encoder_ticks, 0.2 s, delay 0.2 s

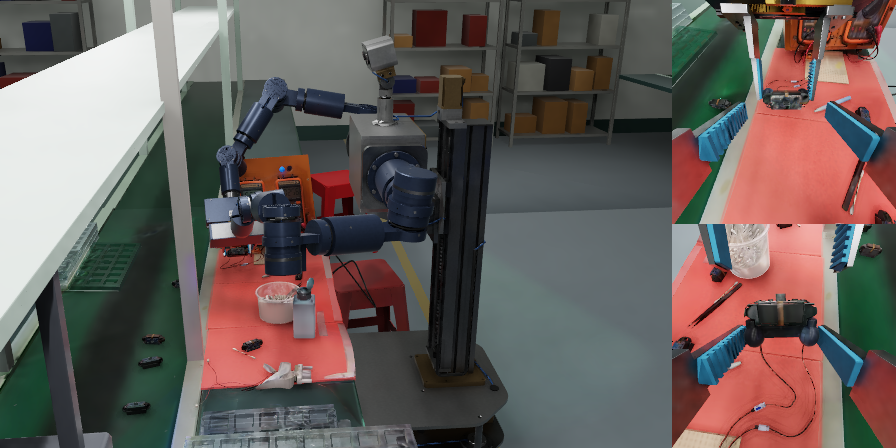R joints 10 89 119 68 20 38 -110, 488 -12 102, -9 65 -76, 99 15 1, 64. L joints -8 64 18 -107 -97 23 5, 480 41 134, 12 -77 -63, -99 -16 1, 74. Torso joints 429. Base. Camera 354 1810 844, -8 -94 -34, -100 8 0
2159,3056,3402,2817,2272,2481,795,64,1958,2771,2253,833,939,2311,2106,74,429,0,0,2048

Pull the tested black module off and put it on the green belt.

2159,3056,3402,2817,2272,2481,795,23,1962,2806,2276,850,987,2282,2061,73,429,0,0,2048
